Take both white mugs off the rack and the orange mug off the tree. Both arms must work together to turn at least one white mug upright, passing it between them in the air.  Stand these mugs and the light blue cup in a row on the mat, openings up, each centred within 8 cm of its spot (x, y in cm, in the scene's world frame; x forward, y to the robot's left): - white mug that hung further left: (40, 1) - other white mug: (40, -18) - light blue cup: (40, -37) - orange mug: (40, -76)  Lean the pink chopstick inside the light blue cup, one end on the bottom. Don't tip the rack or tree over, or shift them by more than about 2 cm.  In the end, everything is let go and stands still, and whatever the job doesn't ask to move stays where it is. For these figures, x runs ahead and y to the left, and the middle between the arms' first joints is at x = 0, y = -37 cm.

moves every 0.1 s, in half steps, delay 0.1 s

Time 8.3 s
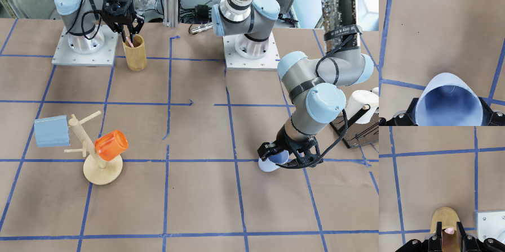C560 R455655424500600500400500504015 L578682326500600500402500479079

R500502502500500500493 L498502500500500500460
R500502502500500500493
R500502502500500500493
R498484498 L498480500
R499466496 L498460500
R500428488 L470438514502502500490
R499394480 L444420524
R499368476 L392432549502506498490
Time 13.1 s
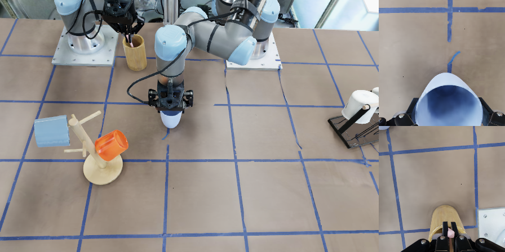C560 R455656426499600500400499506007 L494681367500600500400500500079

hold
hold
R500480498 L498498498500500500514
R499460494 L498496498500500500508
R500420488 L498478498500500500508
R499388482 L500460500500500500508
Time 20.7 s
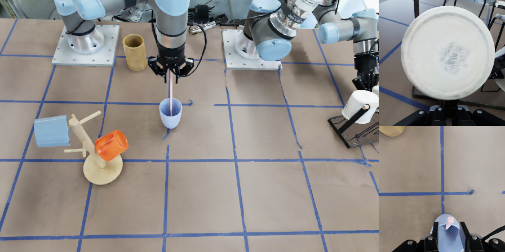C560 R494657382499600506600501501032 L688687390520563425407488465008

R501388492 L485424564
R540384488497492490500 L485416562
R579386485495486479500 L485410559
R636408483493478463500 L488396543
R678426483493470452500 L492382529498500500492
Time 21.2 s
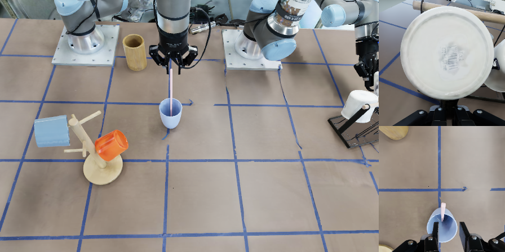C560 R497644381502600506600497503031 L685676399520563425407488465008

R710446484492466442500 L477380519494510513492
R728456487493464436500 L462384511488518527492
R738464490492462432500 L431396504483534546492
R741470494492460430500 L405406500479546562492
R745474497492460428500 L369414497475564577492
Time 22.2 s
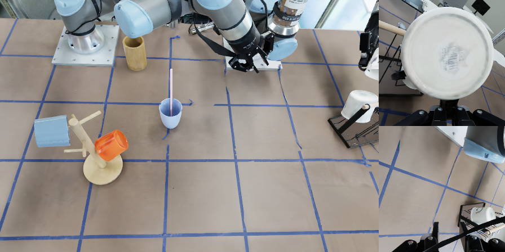C560 R561633377559580510572442537031 L662652401463548420418443504008

R741472509483458419500 L315404510448610620492
R739472512481458419500 L331408512447606616492
R714474515481462424500 L361420514453592602492
R689478517482466431500 L387434512459578589492
R633486517485476449500 L428454510473554563492
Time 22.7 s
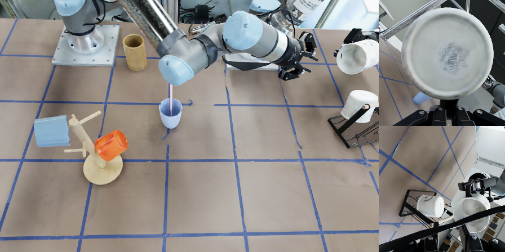C560 R601629377585548521530423556031 L630638402410484459488418556008

R585492514490484468500 L457470506482534540492
R547496513494490483500 L479484503491518521492
R523496507497496492500 L492492503497508510492
R511496506 L498496502
R505496505
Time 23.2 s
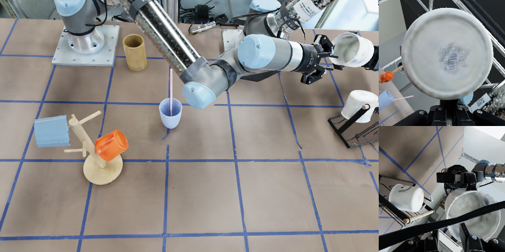C560 R613628379590534526512422562031 L623634403410462478516424563008

R503496505
hold
hold
hold
hold
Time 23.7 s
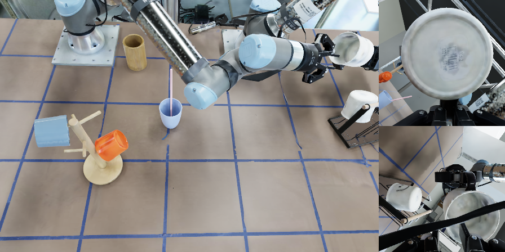C560 R614627379591533526511422562031 L623634403410461479518425563008

hold
R518510503500498502500
R537518507
R555524512
R566530516
R559526515
R549522513
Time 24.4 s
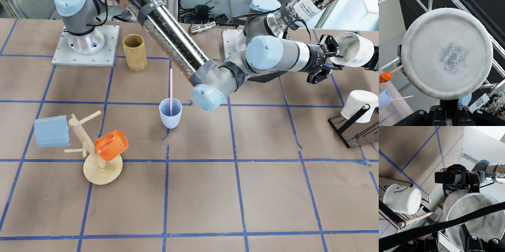C560 R620629381590534527511422562031 L623634403410461478517424563008

R531514509502500502469
R516510504502500502469
R508506501502500502469
R502504500
R502504498500500500481
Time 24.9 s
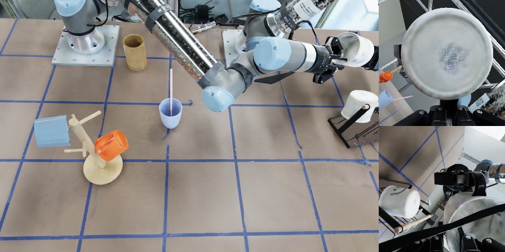C560 R624631382590535527512422562013 L623634403410461478517424563008

R502502500500498500495
R502502500500498500495
R500502500500498500495 L500500498500500500524
L500500498500500500524
L500500498500500500524
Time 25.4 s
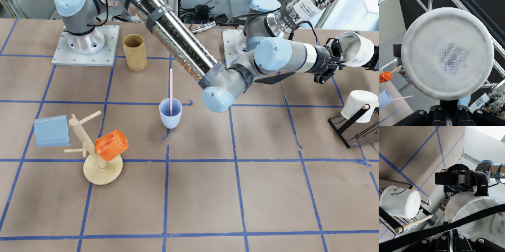C560 R625631382590535527512422562006 L623634403410461478517425563008

L502502498500500500524
L518508505500500500520
L533514509500500500505
L564530515
L592542523
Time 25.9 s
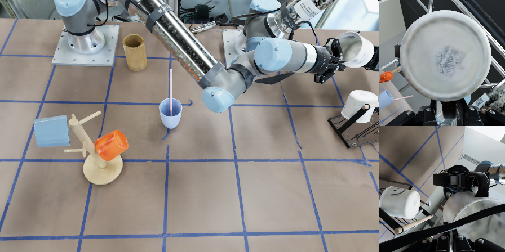C560 R624632382590535528511422562005 L625634403410462478517424563031

R480524487499506518495 L606550519495498479500
R459546474501510538495 L611556512492494458500
R418586454498520572495 L607560497485490425493
R382612438496526600495 L603560487480486400493
R348636432493528620495 L603560474475484379493
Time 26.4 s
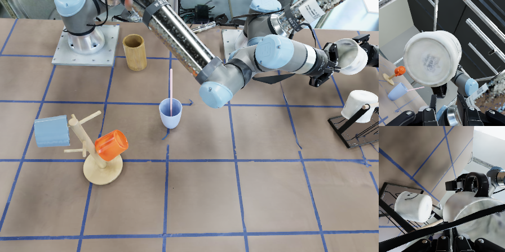C560 R621637379585547524525425561005 L639642405406475477504425566031

R322646430491530630495 L606556465473484369490
R306646433489528632495 L613554458469486362500
R297640438485526631495 L620550455468488358500
R316638447486522613495 L628548450466492358500
R339640454486518597495 L631546448466496358500
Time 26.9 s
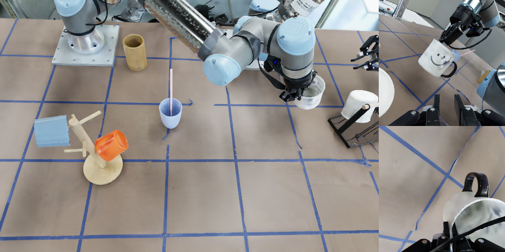C560 R596660368540591511574461555005 L655651400412536469454450574023

R387628470490512567495 L637544445466500358500
R430616480494508542495 L640542441468502358500
R461590490497504524495 L623534447471504377500
R482566495498502512495 L604526454477504396500
R492544499499500506495 L571514468484504427500
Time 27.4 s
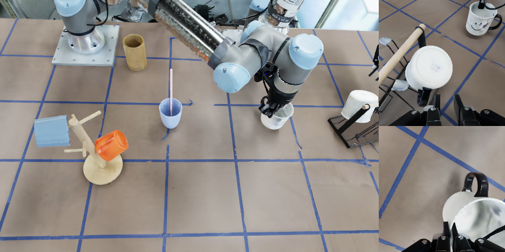C560 R580679363508600505586491551005 L675659392456579458437506577022

R496526499 L543508480490502454500
R498514502 L522504489494502475500
R500506502 L509502493498500488500
L505502497
hold
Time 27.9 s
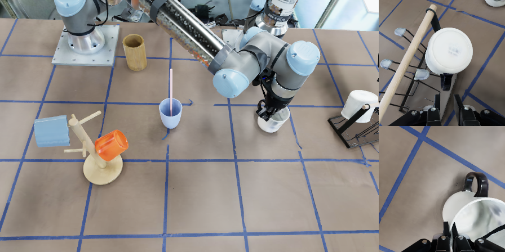C560 R579683363506600505586492551005 L681660389476586454441525577022

hold
hold
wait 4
L496514497494502501500
L493526493490502503500
R500500500500500500522 L488554484482502501500
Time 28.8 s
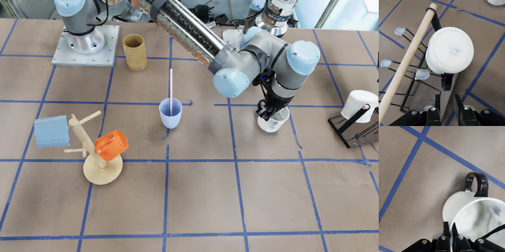C560 R579683363506600504586492551005 L681661388477586454442526577022

R500500500500500500522 L483576477477502503500
R498482498500500500522 L479588465480502501500
R496466497500500500522 L476594454486502502500
R494436497500500500513 L478580456492500501500
R495406495 L481564461
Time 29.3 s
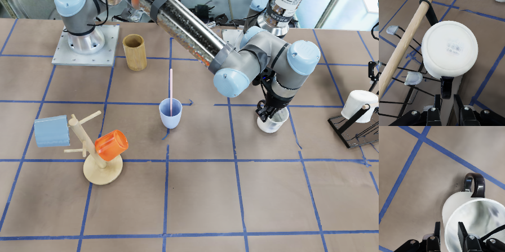C560 R579682363506600505586493551027 L679671385476581446442532575022

R495404493 L488540474498500500478
R495414493 L492524485498500500478
R495438495 L497512492498500500478
R497458495 L499506496
R498474498 L498502498500500500486
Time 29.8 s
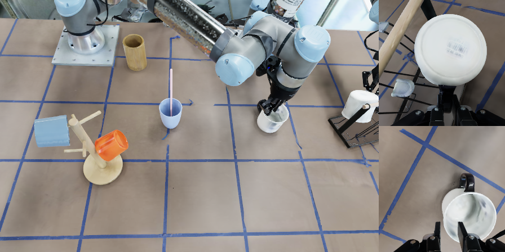C560 R578671363506600505586493551027 L677677381476580445442534575011

R498484498 L498502500500500500492
R498488498 L498502500500500500492
R498490498 L498502500500500500492
R500492498
R500494498
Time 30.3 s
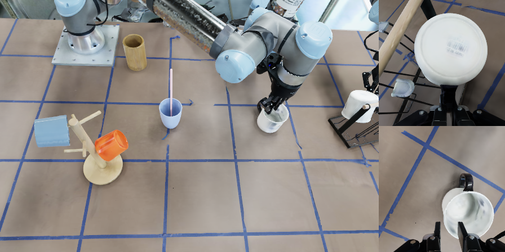C560 R578669363506600504586493551027 L677677381476580445442534574007

hold
hold
hold
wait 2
R499484510515512492500 L499492504496500499492
R499464518531522482500 L499482506492500499492
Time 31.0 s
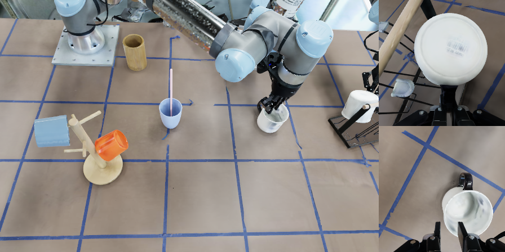C560 R578668363506600504586492551027 L677677381476580445442534574007

R497426536561540468505 L500462514484500496492
R497396548585554456505 L501444520477500495492
R498370558606566449505 L500432530473500492492
R499352561621572445505 L499428538471500492492
R500360553612566452500 L497428548473500492492
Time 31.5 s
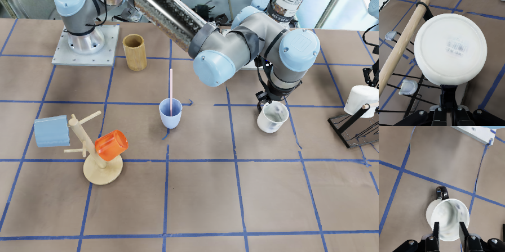C560 R578657368527591533590464525031 L677672383477575439443541571008

R502372543601556460500 L496430554475498492492
R502408527571540472500 L494428554479498493492
R500442514545524482500 L494426554482498495492
R499468506525514492500 L488418543493496503492
R499486504513506496500 L483410534504492513492
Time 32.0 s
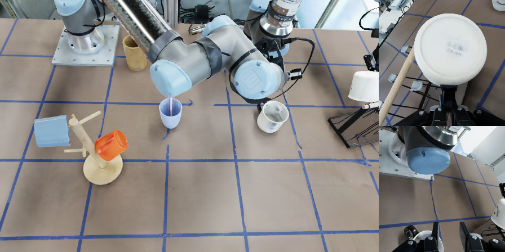C560 R578640374554561558582446480032 L676662390479568430444551566008

R500494502506504499500 L463420529527480540492
L444434526547468565492
L426448526565458584492
L414458524577450598492
L408464523584446603492
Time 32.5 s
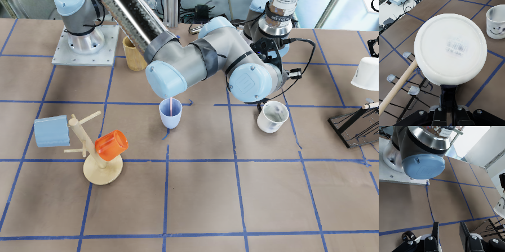C560 R578639375557558559580446476032 L670651395470572438427526564008

L406466521588442606492
L404470519592442604492
L405470515592442602492
L407472511596442603492
L408472507597442601492
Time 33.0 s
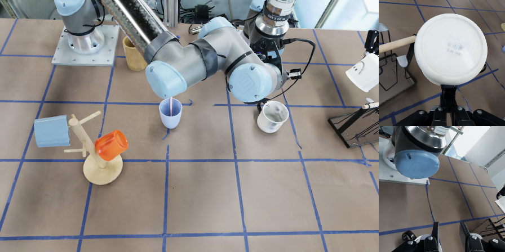C560 R578639375557558559581446476032 L655646398445572459417456535008

L411474503601444599492
L413474500601444599492
L414476494603448598492
L417476490605450598492
L419478484607454598492
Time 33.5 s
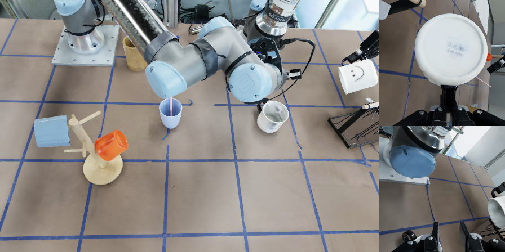C560 R578639375556558559581446476032 L642643398420553471451416479008

L422478481607456598492
L427478475609460599492
L430478470609462599492
L430480466609468601492
L433482462608470603492
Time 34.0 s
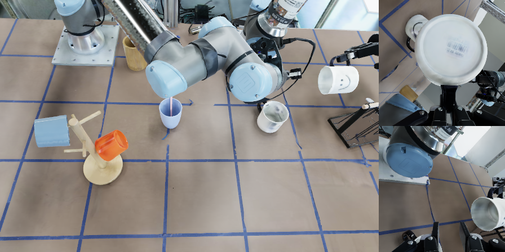C560 R578639375556558559581446476032 L630640395407523473504431428008

L435482458608476605492
L438482455608480607492
L440484451608484609492
L441484447605488610492
L441486445603494612492
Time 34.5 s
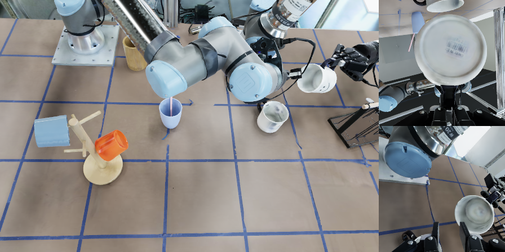C560 R578639375557558559581446476032 L621638389407492465536485408008

L444488443601498614492
L453490451585500599492
L460492458571502585492
L474494470548502557492
L484496482529502537492
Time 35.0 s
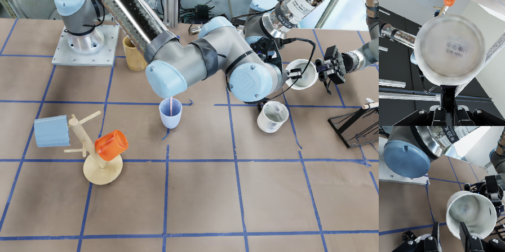C560 R578639375557558559581446476032 L612636381422463450526554420008

L492498489515500520492
L497500495509500509492
L498500498503500505492
hold
hold
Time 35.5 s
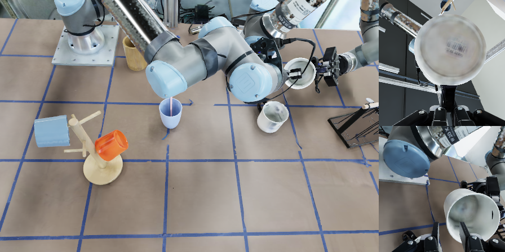C560 R578639375556558559581446476032 L610635379426459446519564425008

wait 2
R510514514
R523526525
R535538537
R544544545
R539538540
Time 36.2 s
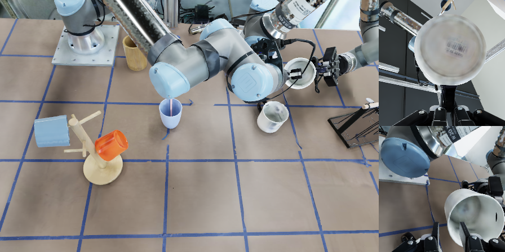C560 R579641376556558559581446476032 L610635379427459446519564426008

R531532535
R521520523500498500468
R512510514500498500468
R505504507500498500468
R504502503
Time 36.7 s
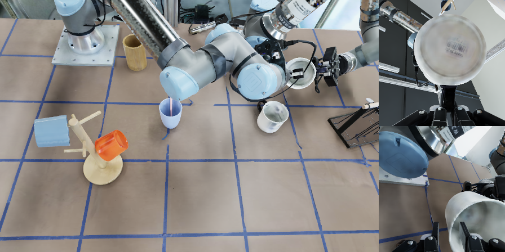C560 R584646381556558559581446476026 L611635379427459446519564425008

R502498500500500500480
R500500500500500500495
R500500500500500500495
R500500500500500500495 L500500500500500500524
L500500500500500500524
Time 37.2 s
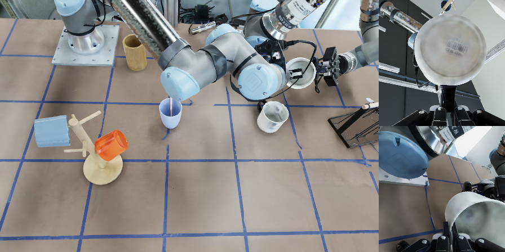C560 R584646381556558559581446476005 L610635379427459446519564425008

L502500500500500500524
L502502500500500500524
L515508510500500500520
L527516520500500500505
R472506496492506511495 L553530540
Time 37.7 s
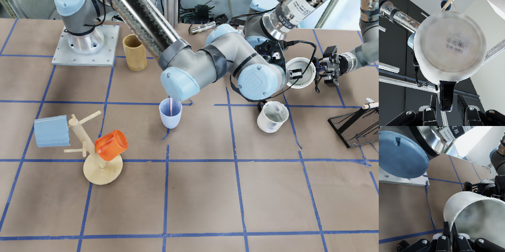C560 R584646381556558559581446476005 L611636379427459446519564426031

R443512492485512522495 L575542557
R385528483469524544495 L547546535502508486500
R338540477457534562495 L511546508504518472500
R304560470447544575495 L447540460507530449500
R285574465440550582495 L394534422510542431500
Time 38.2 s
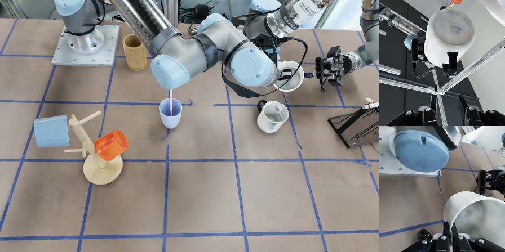C560 R573650380550572548587457475005 L618641384423463448519564425031

R281594464435556584495 L356528392508548418500
R283608465433558583495 L334524377507552412500
R315620469441552570495 L323524367502552417500
R344630473449546559495 L320524363497550423500
R393622483464532539495 L320532363495548437500
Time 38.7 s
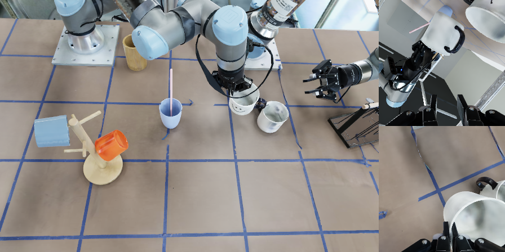C560 R542665375520597511590486460005 L597647369405500469525558423031

R433612490476520525495 L320540361491544448500
R464586495488510512495 L321554365491542462500
R482566499493506507495 L321566367492538473500
R490542501 L323580371492536485500
R496526501 L324590374493534491500
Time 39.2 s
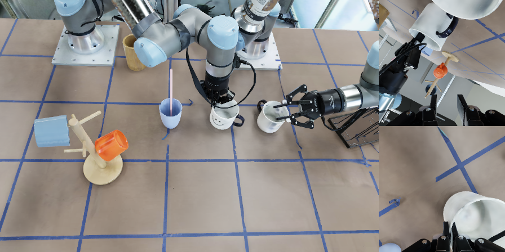C560 R532680374507600497587492451005 L571654348404525491521550416031

R498514500 L350582391494528497500
R498508500 L372572409496524499500
R498504500 L412550439498516500500
L445532464500510500500
L468518481
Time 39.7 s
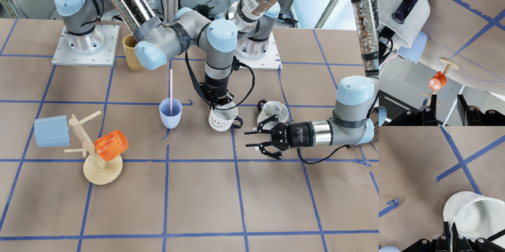C560 R531682374507600496587492451005 L550665332404527503510547412031

L485510492
L492506497
L496502497
L498502500
hold
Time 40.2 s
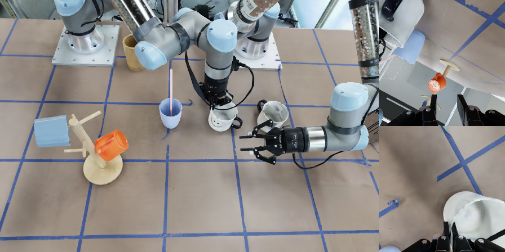C560 R531683374507600496587492451005 L548667331404527505509547412031

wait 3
R500502500
R500504500
R500504500500500500522
R500504500500500500522
R500484502502500500522 L472496500497502495500
R498462502502500500522 L446494498495502489500
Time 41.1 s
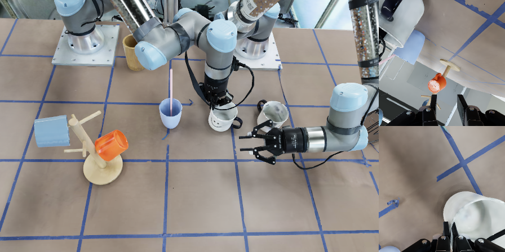C560 R531683374507600496587492451009 L547667331404527505509547412031

R493422503502502498513 L389488498489504476500
R491382505501504496500 L343482497484504467500
R472346512502532474540 L308478499481504461540
R455318520503560452540 L286472499478502458540
R428304526504586428540 L275468504474500458540
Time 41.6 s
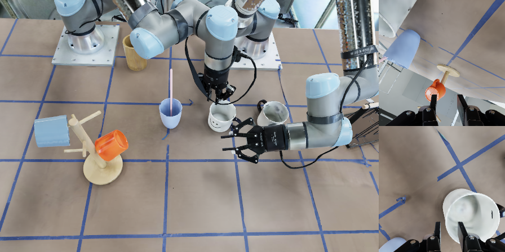C560 R530673374508600497586492449027 L534666330407537505512542410031

R405300529505602412540 L271466507472496460540
R377304529504606400540 L268464511467492461540
R354312529503606393533 L267462515465486465533
R336322531500604389521 L267462517460480468518
R322332531496602388521 L267460519458474472515
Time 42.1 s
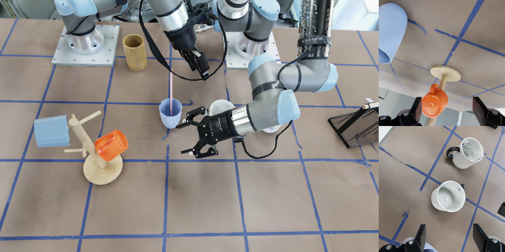C560 R515641378548586483536463414071 L497662331419559496522524405073

R336356529492590400513 L293464517459474478512
R353376527493578412500 L322470517464474485500
R398416522493554438500 L375476512473480492500
R435448515496534461500 L420482507482488495500
R464472509497518479500 L455488504490492499500
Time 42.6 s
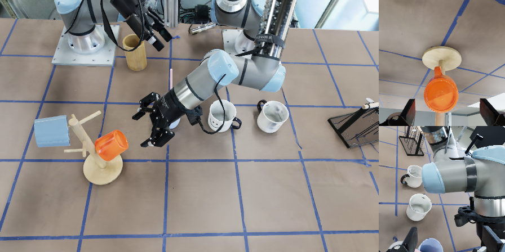C560 R493621381569557455478457412087 L470658333428566476534503406087

R483486506497508490500 L477494503
R492494503 L488498500
R496496501 L494498501
R498498502 L496500499
R500500500
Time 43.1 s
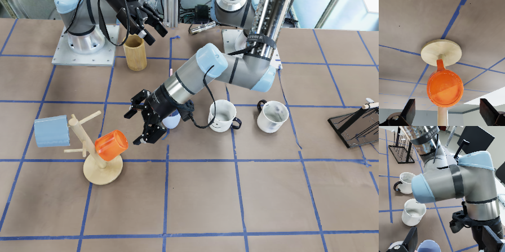C560 R488617382570550449468458415087 L465657334430565471537499407087

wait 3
L492510497
L483520493500500502500
L464536485497500504500
L447550478
L441556475
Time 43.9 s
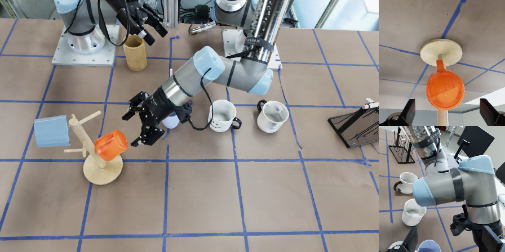C560 R488618382571550449468458415087 L463658333430565471537499407087

L437558475
L448546480
L460536484
L475522490500500502460
L488512496500500502460
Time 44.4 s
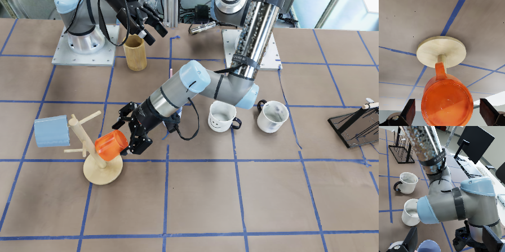C560 R488617382570550449468458415087 L455666329429564470537498407087

L494504499500500502460
hold
L498500500500500500460
L500500500500500500460
L500500500500500500460
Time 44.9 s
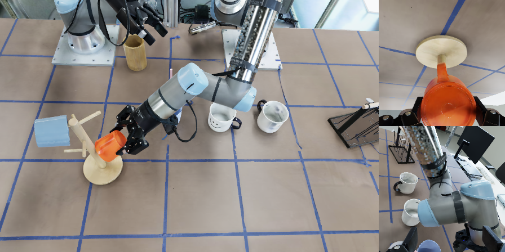C560 R488617382570550449468458415087 L453667329428563470537498407069

L508488503500500500460
L513476506
L527452512
L540432516
L550416519
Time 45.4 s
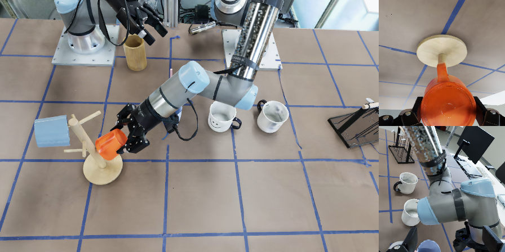C560 R488617382570550449468458415087 L454665329428563470537499407069

L555408522
L569408528
L580412532
L590424537504508503490
L595436542508518503490
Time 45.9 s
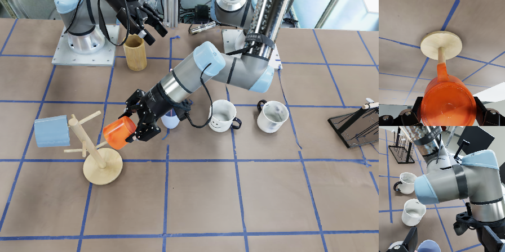C560 R488617382570550449468458415087 L463652333428563471537499407069

L583454542516544512490
L569466540523568520490
L555476538526580530490
L548476533527584538490
L542478534525578548490
